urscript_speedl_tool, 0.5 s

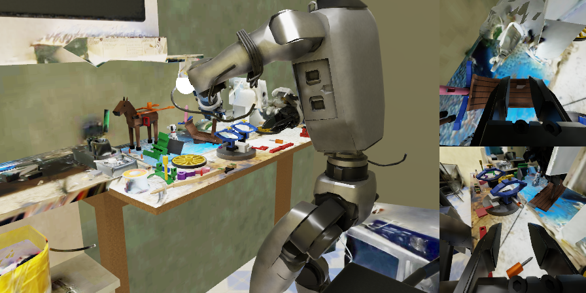R 143 249 1014, -84 31 -46, -48 1 88, 37. L -16 228 1046, 13 69 71, 95 13 -29, 27. Camera 302, 0 29 96, 100 0 0

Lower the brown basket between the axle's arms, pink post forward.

speedl(in_tool([0.000, 0.000, 0.000, 0.00, 0.00, 0.00]), a=5) # right
rq_move(139) # right
speedl(in_tool([-0.002, 0.000, 0.009, 0.00, 0.00, 0.00]), a=5) # left
rq_move(169) # left
